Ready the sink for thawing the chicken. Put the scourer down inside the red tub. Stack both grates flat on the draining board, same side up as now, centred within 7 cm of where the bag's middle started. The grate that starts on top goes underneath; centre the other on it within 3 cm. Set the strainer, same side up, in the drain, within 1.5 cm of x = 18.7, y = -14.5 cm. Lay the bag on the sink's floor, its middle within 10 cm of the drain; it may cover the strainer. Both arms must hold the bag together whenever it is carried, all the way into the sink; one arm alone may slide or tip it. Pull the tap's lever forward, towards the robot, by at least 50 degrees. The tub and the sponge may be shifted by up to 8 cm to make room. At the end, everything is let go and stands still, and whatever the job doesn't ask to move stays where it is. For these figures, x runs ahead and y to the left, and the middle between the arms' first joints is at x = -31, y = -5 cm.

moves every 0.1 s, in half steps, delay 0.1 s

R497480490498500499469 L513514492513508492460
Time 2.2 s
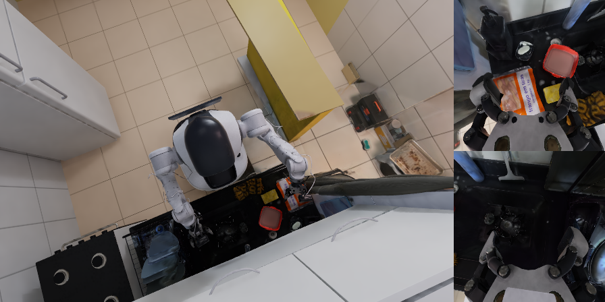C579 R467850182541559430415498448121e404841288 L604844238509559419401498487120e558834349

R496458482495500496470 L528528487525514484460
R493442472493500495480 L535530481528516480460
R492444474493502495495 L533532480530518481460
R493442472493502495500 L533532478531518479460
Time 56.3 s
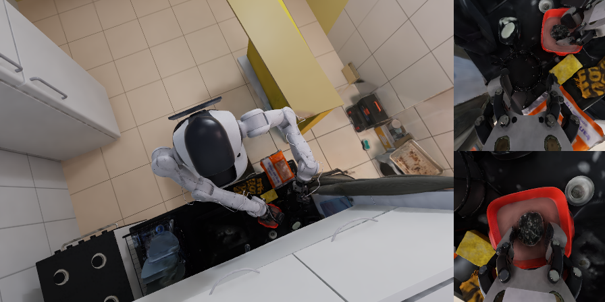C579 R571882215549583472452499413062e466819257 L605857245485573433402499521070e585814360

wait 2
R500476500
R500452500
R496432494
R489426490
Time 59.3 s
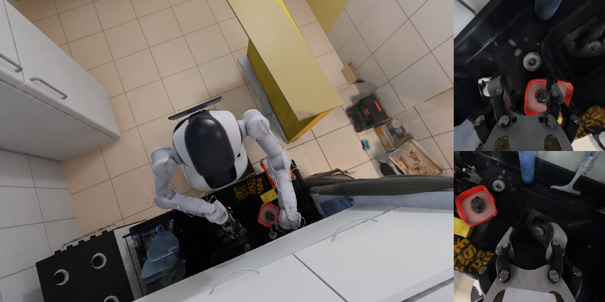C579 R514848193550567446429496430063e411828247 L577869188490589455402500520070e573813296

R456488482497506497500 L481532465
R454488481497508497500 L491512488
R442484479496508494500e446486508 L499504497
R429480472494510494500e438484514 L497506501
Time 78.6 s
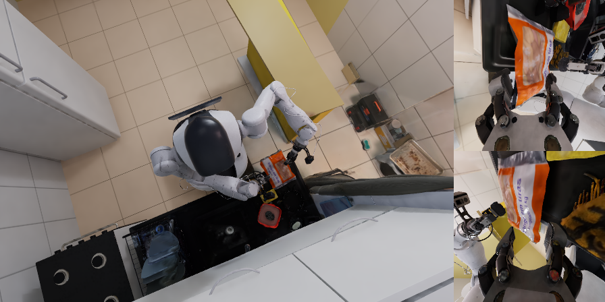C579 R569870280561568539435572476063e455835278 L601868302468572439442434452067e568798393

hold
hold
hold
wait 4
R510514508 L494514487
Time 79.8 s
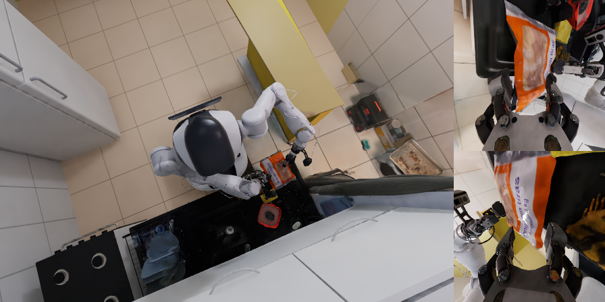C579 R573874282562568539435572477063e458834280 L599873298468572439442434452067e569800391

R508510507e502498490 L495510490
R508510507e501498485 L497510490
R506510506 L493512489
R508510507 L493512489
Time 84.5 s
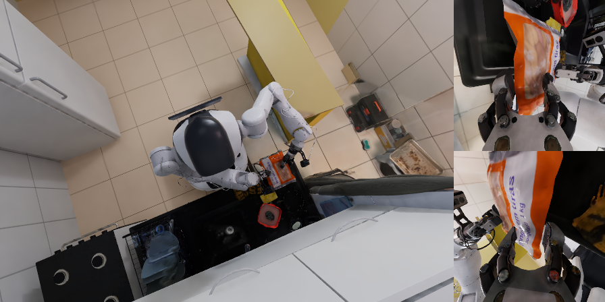C579 R571869285569569522436572472055e451838283 L594868296468566432434433466055e564801393

R504490508 L499492496
R504490506 L499492496
R504490506 L499492496
R504490506 L500492494
R504490506 L500492494
R504490506 L499492496
R504490506 L499492496
R504490506 L500492494
R504490506 L500492494
R504490506 L499492496
R504490506 L499492496
R479484494498496495500 L472486483494500498500
R452480480494496494500 L444482471491498497500
R437480475491496495500 L431482469491498497500
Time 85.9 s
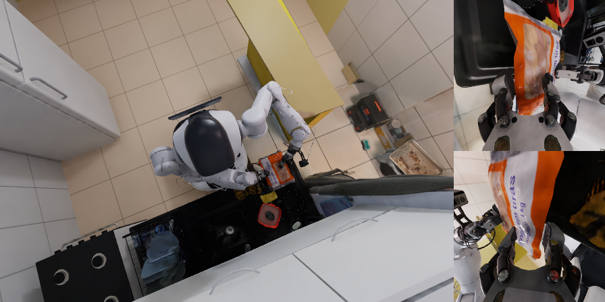C579 R567868283569569522438572470055e447839282 L590866293470565430433433467055e561801395

R458486487495496496500 L450488480494500498500
R461488486495496496500e464510506 L452488479492500497500
R448486479493496495500e454512509 L440486472492500497500
R437484473496498494500 L429484468492498499500
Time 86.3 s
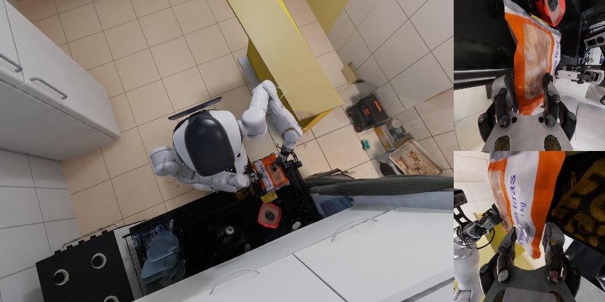C579 R556866278570569520439572465055e438842280 L579865289472563428432433468055e554802396

R459486483498498495500 L451488476492500499500e467510503
R461490478497498497500 L453490470494500500500e474516497
R453488466495498496500 L445490457492502497500
R445486457493498495500e454504509 L435488449491502497500
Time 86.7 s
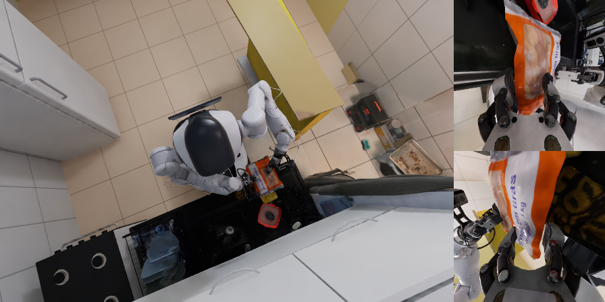C579 R546865272571568519441572463055e429843280 L569864283474561425432433470055e548805397

R465490473495500496500e476504519 L457490467494502500500
R470494470 L463492461
R465496455497502497500 L458496446496504499500
R458494445495502496500 L450494433492506497500
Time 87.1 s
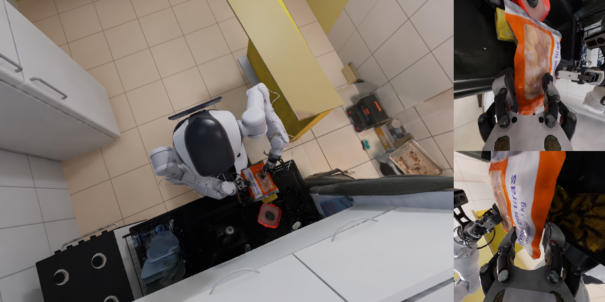C579 R538865264572568516441571462055e422843280 L561864275474560424431434471055e547809394

R472494466 L465492455494506500500
R477496464499502497500e489500507 L470496453496506501500
R475500453499504497500e490500505 L469502440496506501500
R472502441499506497500 L466502428496508501500
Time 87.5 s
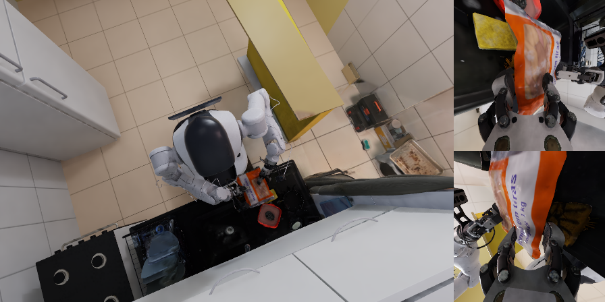C579 R532865255573568513441571462055e418843279 L555864265472558423430433475055e550815388

R482500462 L476500449498506499500
R484502462501504498500 L478500449496506499500
R480504450501504498500 L473502439496508501500
R475504440501506498500 L469504427497508501500
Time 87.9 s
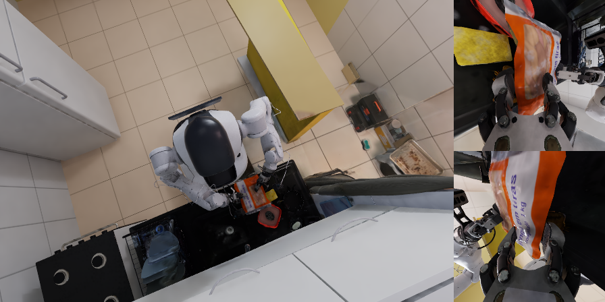C579 R527867245573567510440571464055e415842277 L551866254469558424429433478055e553822379

R483500458 L477500447497506501500
R483500458498504499500 L476500449496506501500
R480502450 L473504439498508499500
R475504440499504497500 L469502427497508501500
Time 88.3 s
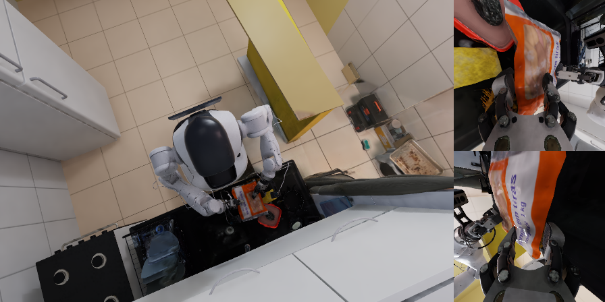C579 R522869234573567508438571466055e414842275 L547868243467558425428433481055e556828368

R484500456 L477498447497506501500e493526449
R484500456499504497500 L476500449497506501500e491522448
R479502446498506499500e488492474 L472504437497506501500
R476502438498506499500e487490470 L467504426496508501500
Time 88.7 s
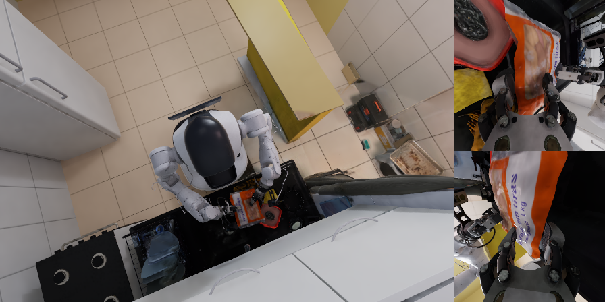C579 R518870224574567504438571468055e412841272 L542869231464557426427433484055e556833357

R484500456 L476500449497506501500
R484500456499504497500 L476500449497506501500
R479502446499506497500 L471504439498506499500
R474502435498506499500 L467502426498506499500
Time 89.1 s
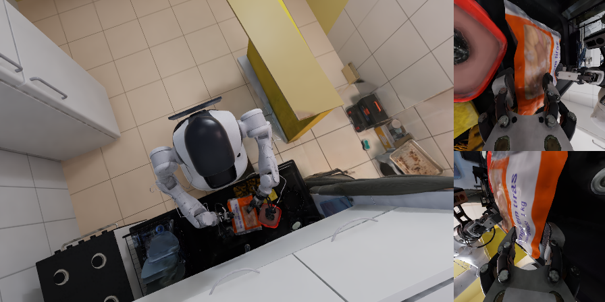C579 R513872214574567501437571470055e411839268 L538871220461557428426434487055e556835345

R485498454 L477498447497504501500
R484504456501502498500 L473506450497504501500
R476514449503504499500 L468516442499506502500
R472516443 L464518436501506503500
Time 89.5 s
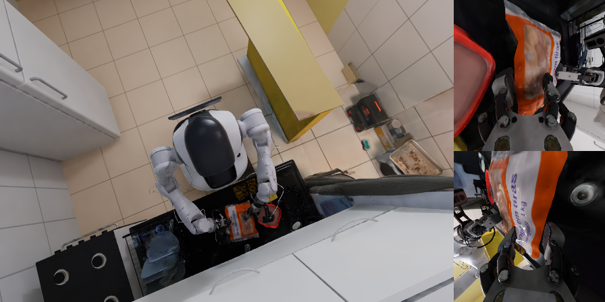C579 R509874204574567500435571472055e411838264 L533873209459557429426433489055e554836333

R472526449504502499500 L463528444504502501500
R470540455508500501500 L459540453508500503500
R474536467508498501500 L464536466508500503500
R476538472510498502500e501484468 L465538473508500503500
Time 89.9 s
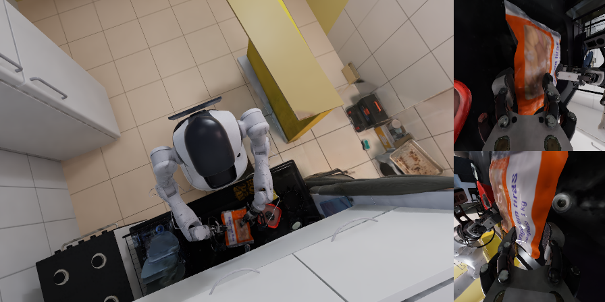C579 R502882196573568503435572475055e412836258 L527881201458560432427433486055e551836322

R473546473512496502500e505482463 L462548476509498503500
R477540481508496501500 L468542482508498503500
R485538484506496500500 L473538486505496504500
R489540483506496500500 L478540486505496504500
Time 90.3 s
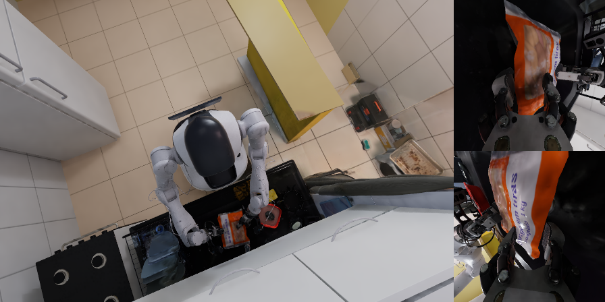C579 R497891192573568509435572478054e414833253 L522890198459563435429433480055e548835317

R493532489 L480534491
R499524491502498501500 L488526493500498500500
R505522493501496498500 L491524495500496500500
R506520494 L493522495
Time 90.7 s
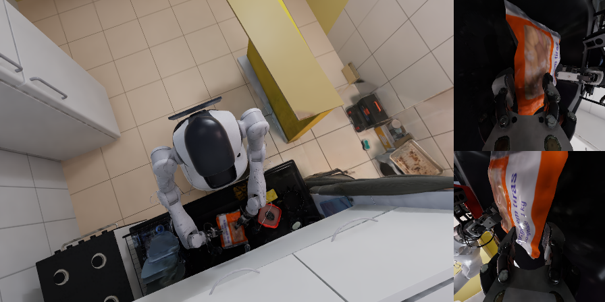C579 R495899191572569513434572479054e417831250 L520898197460565435429433476055e545835314

R506510496 L495510496
R506506494498498499500 L495508496497498501500
R506506494e504490484 L493508495
R506508496e505490485 L492510497
